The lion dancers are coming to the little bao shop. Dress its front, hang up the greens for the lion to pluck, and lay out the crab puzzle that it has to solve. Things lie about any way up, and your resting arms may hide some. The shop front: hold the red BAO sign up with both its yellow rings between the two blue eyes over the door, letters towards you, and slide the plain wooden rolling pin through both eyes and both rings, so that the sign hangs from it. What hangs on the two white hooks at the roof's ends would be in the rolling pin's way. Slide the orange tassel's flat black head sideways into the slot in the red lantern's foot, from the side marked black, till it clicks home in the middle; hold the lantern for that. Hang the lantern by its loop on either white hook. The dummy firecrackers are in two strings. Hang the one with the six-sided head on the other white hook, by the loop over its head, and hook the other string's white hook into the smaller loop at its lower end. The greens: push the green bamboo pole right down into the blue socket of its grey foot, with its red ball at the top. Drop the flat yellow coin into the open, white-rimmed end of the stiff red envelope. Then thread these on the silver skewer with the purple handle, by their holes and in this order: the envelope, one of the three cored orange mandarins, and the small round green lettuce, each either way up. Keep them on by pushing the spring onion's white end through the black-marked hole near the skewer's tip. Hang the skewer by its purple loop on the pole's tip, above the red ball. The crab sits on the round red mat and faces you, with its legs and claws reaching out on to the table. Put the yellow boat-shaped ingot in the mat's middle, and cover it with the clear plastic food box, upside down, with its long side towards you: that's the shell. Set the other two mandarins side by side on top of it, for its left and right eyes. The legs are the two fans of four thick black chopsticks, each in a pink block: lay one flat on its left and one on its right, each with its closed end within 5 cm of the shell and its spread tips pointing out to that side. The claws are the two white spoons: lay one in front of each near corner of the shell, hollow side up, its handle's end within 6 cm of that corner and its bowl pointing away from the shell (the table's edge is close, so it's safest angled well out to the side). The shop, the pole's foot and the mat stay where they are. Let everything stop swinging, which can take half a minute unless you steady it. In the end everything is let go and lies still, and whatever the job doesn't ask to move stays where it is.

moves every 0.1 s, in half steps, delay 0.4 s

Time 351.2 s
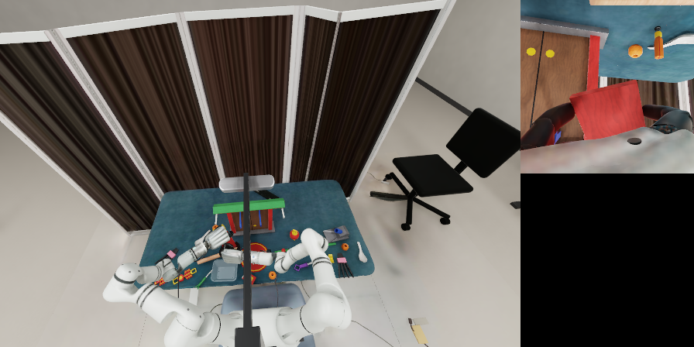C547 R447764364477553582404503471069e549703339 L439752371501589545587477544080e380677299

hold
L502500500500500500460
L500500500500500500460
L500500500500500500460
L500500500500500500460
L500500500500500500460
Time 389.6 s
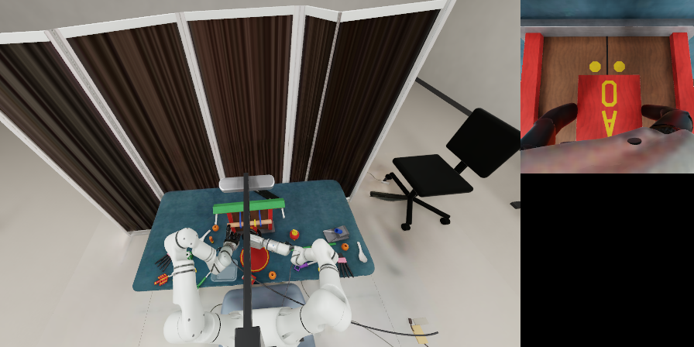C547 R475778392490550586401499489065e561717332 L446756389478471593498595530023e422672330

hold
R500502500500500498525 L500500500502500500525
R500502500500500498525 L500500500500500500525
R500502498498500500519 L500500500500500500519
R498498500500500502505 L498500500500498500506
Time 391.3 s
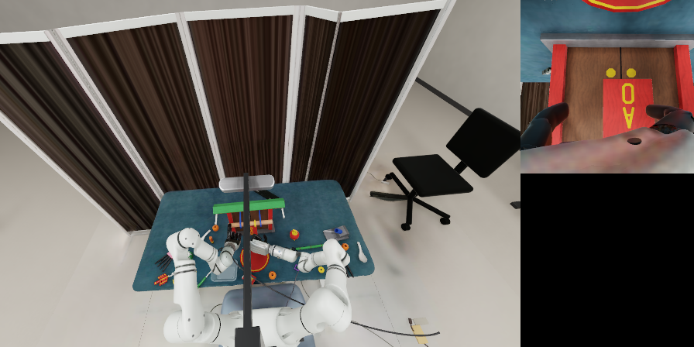C547 R486779381493554584400500491079e574714329 L447756389478470593498595530038e423673330

R546504495492508499500 L506518468
R546500497492508501500 L501514488503496488500
R561498495488512503500 L494516498505492480500
R579498496486514501500 L494522498506492478500
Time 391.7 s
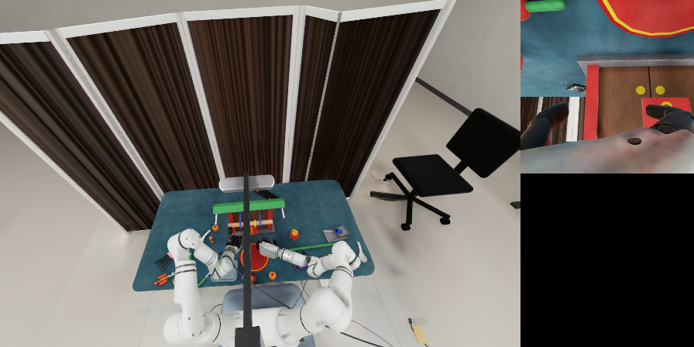C547 R498782378498560580400500497079e581712326 L448758384475470592502595531038e423677331

R546496497492508501500 L496512500503496486500
R548494504492510501500 L496512500503496486500
R560494502486514503500 L496516500503492480500
R576492506484518503500 L494520500504490478500
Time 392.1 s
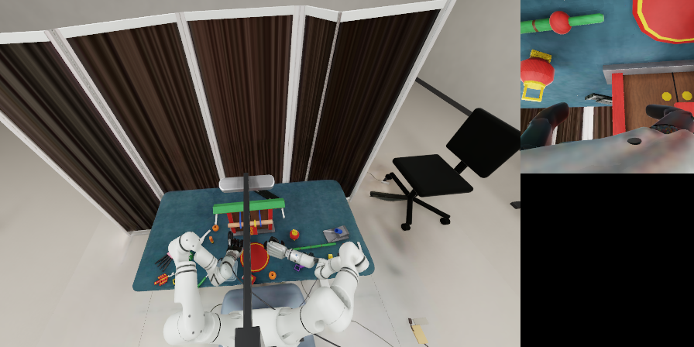C547 R510782377502567574400499504079e586708323 L448762381468471590511594534038e421684331

R573492512482520505500 L492522499506490472500
R575492518479522506500 L490524499506488470500
R553494516486516505500 L492518497503492480500e485526491
R545496521486518505500 L494518500504492478500e487526491
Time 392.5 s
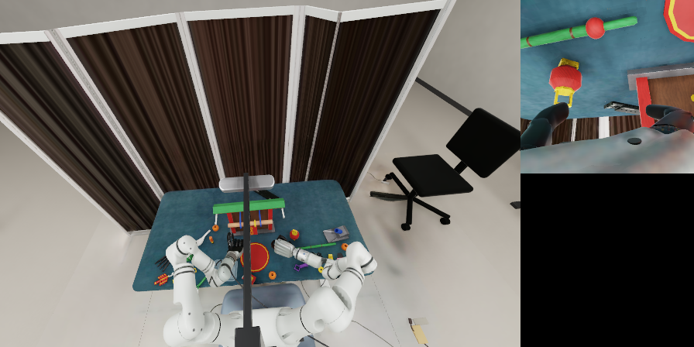C547 R521781377507573568401498512079e591703321 L447765381460473588521591537038e416690330

R544500527479524506500 L492522499504488470500
R541502541477526506500 L490528495505486466500
R529504544477526508500 L490526495505486464500
R520506552477526508500 L490524495505486464500
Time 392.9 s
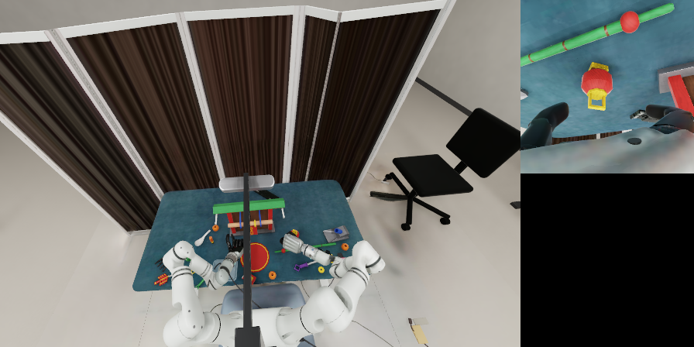C547 R533781379512582556403496526079e595696319 L445769381449479583534584542038e411698327

R512510555477526508500 L490522495505486466500
R504508560477526508500 L490522493505486466500
R496510560477528510500 L489520491505486466500
R495504538488516505500 L489518491503486466500
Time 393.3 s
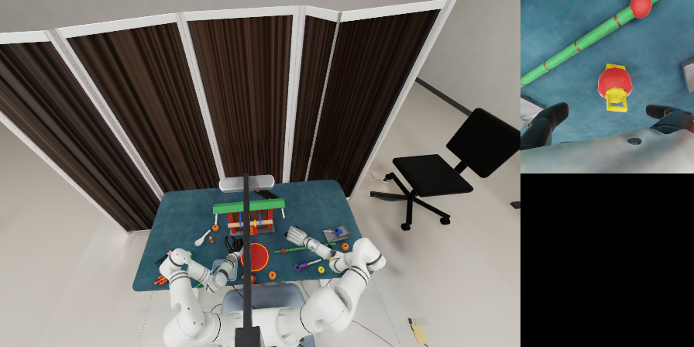C547 R540782387515592535411497546079e593693321 L443774380435492576550571550038e405707322

R495502512 L489518491503484466500e488526475
L487516491503484466500
L487516489504484468500
L485514491502484468500
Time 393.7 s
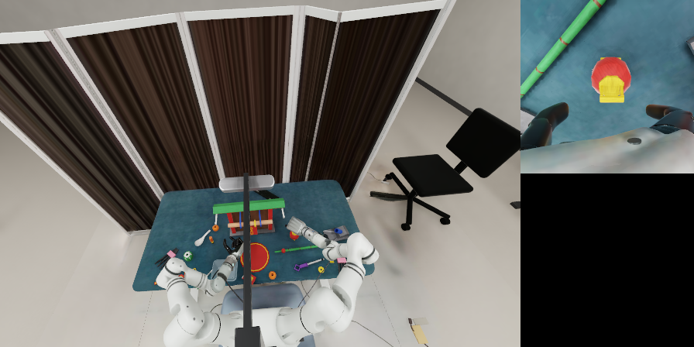C547 R541784397515597520420500560079e589692325 L441778379428506569559557557038e401714316

L485514491503484466500
L482512495503484466500
L482514495502482468500
L480514501502482468500
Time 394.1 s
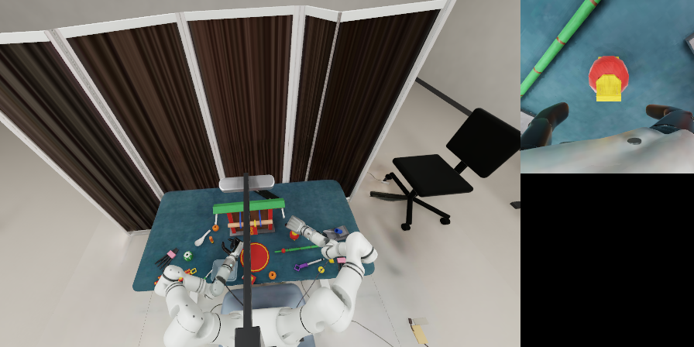C547 R541784398515597519420500561079e589692326 L438782377423526559564539566038e399719310

L478516504502480468500
L473516512502480470500
L475518516502480470500
L468520528502478472500
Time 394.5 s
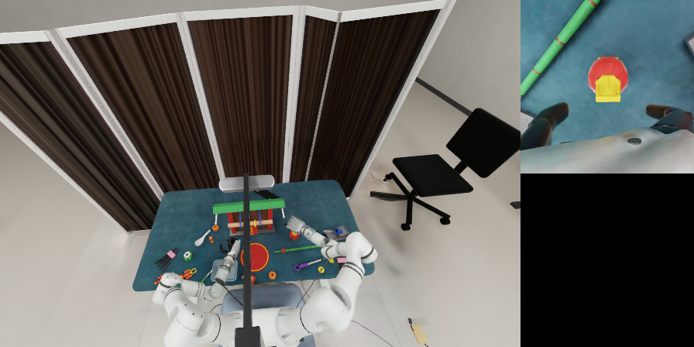C547 R540784398515597519420500561079e588692326 L435784377425542551563524574038e397723305

L469522534500480472500
L478512524499488484500
L484508521501492492500
L486510523499490492500
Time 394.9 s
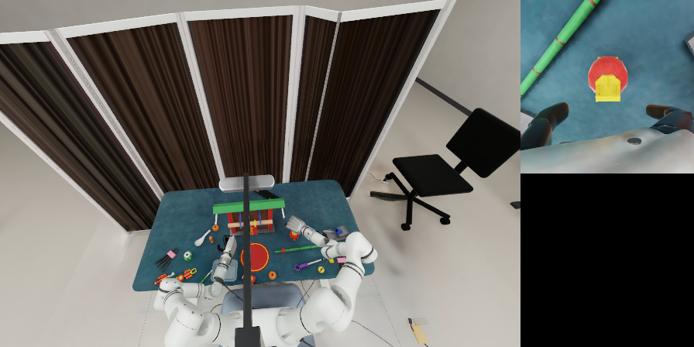C547 R540784398515597519420500561079e588692326 L429788380429558540555509583038e397726302

L486508523498492494500
L491508517500494494500
L491506513500494494500
L495504512
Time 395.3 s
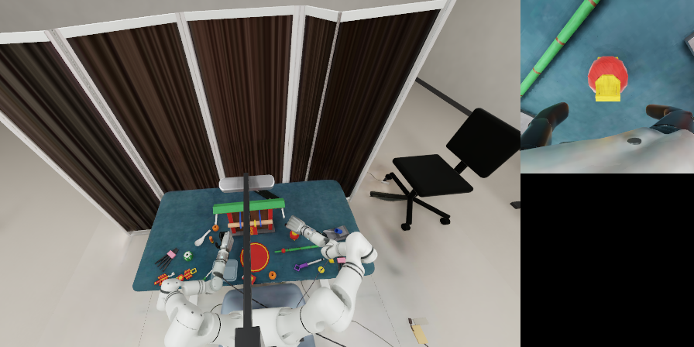C547 R540784398515597519420500561079e588692326 L425791385433567533547503588038e398728302

L495504512500498496500
L495504512498496496500
L495502512
L495504510500498498500
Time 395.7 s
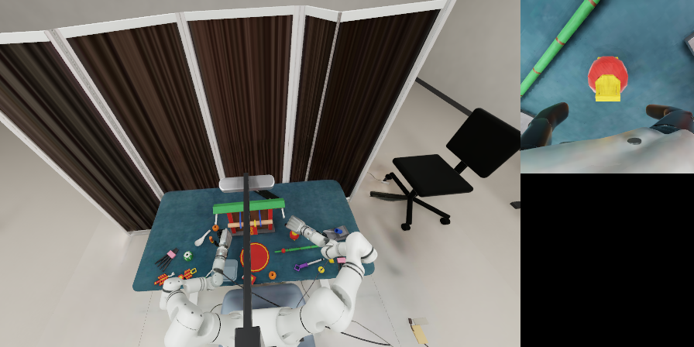C547 R540784398515597519420500561079e588692326 L422792388435569530542501591038e400728303

L498504506
hold
hold
hold
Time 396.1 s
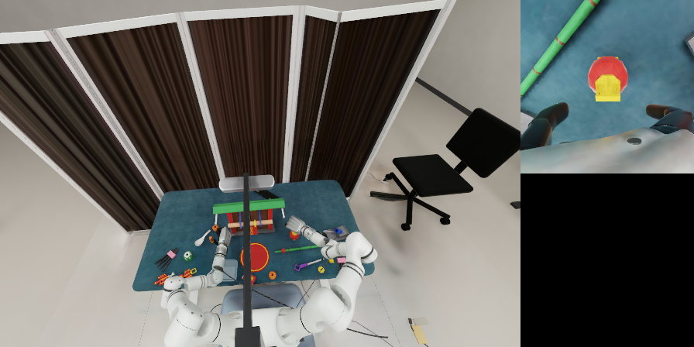C547 R540784398515597519420500561079e588692326 L420793391436571528540500592038e400728304

hold
hold
hold
R502512502500500500464 L476510496500500500492
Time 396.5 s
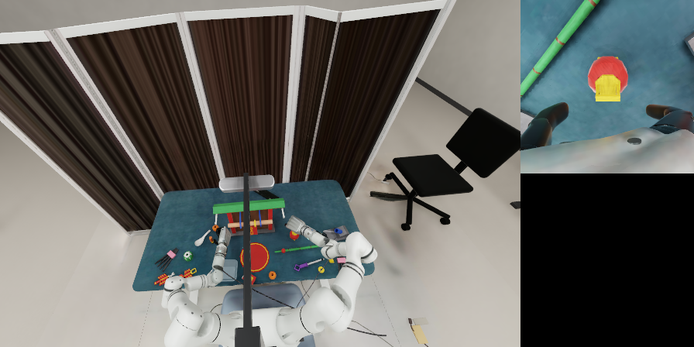C547 R540784398515597519420500561080e588692326 L421793391436571528540500592038e401728304

R502520502500500500464 L458520493500498500492
R502522500500498500483 L450520492
R504522500 L466522495
R504522500 L476524498
R504520500 L482524499
R502516500 L490520499
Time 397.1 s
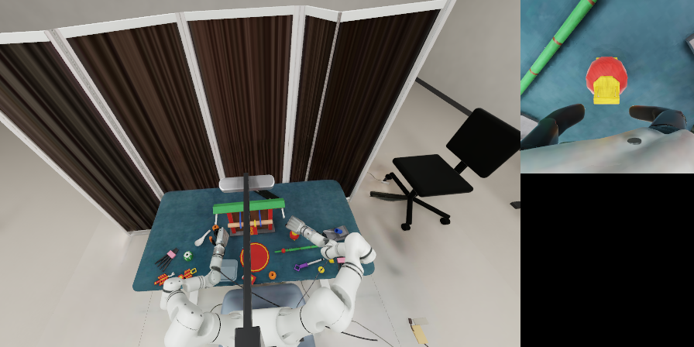C547 R540787398514597519420500560046e588694326 L415796391436572528539499592036e400729302

R504514500 L492516499
R502514498 L496514500
R502514498 L498514500
R502514498 L498512500
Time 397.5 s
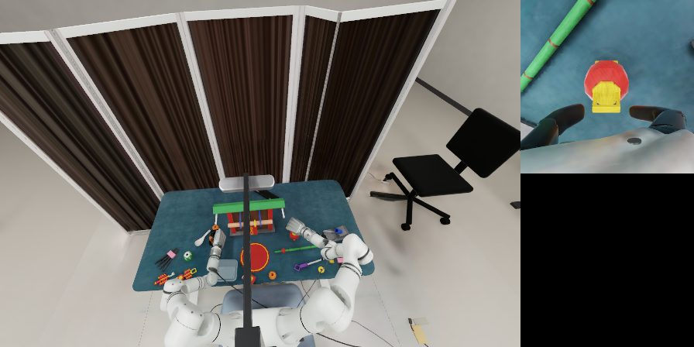C547 R541790399514597519420500560046e587697327 L411799391436571528539499592036e400730302

R504514500 L498512500
R504512500 L498510500
R502506498 L500506500
hold
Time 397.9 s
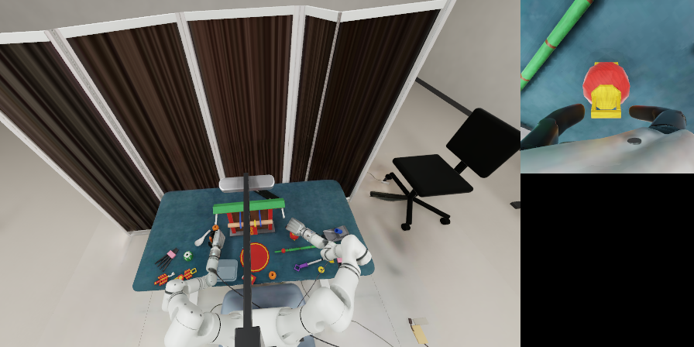C547 R541792399514597520420500560046e586699327 L410802391436571527539500592036e402731301

hold
hold
hold
R502502498500500500460 L502502500500502500467
